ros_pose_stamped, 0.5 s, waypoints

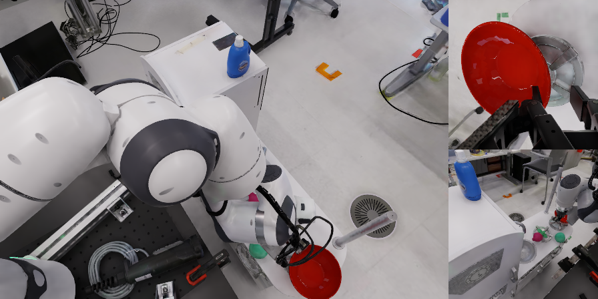R 577 -177 108, 11 -44 -89, -9 89 -45, 37. Camera 308 -209 1034, 25 41 -88, 85 -52 0
pose: {position: {x: 0.5766, y: -0.1767, z: 0.1083}, orientation: {x: -0.054, y: 0.971, z: -0.231, w: 0.042}}
gripper: {position: 0.0367}

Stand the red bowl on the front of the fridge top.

pose: {position: {x: 0.5847, y: -0.2013, z: 0.0600}, orientation: {x: -0.052, y: 0.971, z: -0.227, w: 0.045}}
